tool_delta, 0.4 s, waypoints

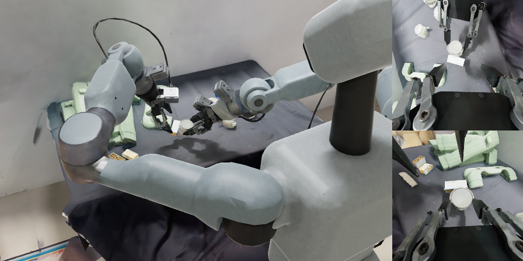R -34 844 1072, -70 65 29, 23 -18 96, 50. L -85 790 1036, 37 89 26, 6 26 -96, 81. Camera 900, 0 62 78, 100 0 0

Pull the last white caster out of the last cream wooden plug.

R502497497514508476457 L498499519499500502501
